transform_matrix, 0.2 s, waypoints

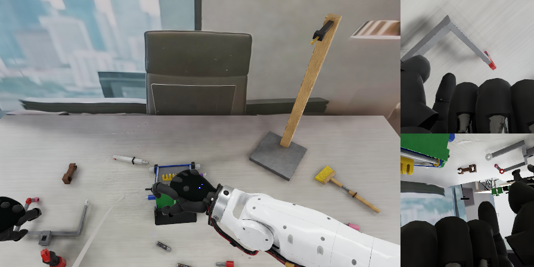R 384 75 139, -22 77 -59, -84 -46 -29, 22, tips -16 -132 191, -8 -160 191, -19 -117 104, -8 -115 99, 5 -116 88. L 371 442 47, 12 -8 -99, 99 0 12, 20, tips -16 142 198, -11 164 190, -13 122 113, 1 121 103, 13 122 90. Camera 90 -16 695, 69 -1 -73, -2 -100 0
right matrix: 0.493 -0.842 -0.219 0.384 -0.437 -0.457 0.774 0.075 -0.752 -0.286 -0.594 0.139; gripper: 0.022; thumb: -0.016 -0.132 0.191; index: -0.008 -0.160 0.191; middle: -0.019 -0.117 0.104; ring: -0.008 -0.115 0.099; little: 0.005 -0.116 0.088
left matrix: 0.012 0.992 0.123 0.371 0.997 -0.002 -0.081 0.442 -0.080 0.123 -0.989 0.047; gripper: 0.020; thumb: -0.016 0.142 0.198; index: -0.011 0.164 0.190; middle: -0.013 0.122 0.113; ring: 0.001 0.121 0.103; little: 0.013 0.122 0.090

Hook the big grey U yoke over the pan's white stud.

right matrix: 0.589 -0.775 -0.229 0.381 -0.476 -0.562 0.676 0.085 -0.653 -0.289 -0.700 0.132; gripper: 0.021; ring: -0.009 -0.115 0.098
left matrix: 0.012 0.992 0.122 0.371 0.997 -0.002 -0.081 0.442 -0.080 0.123 -0.989 0.047; gripper: 0.023
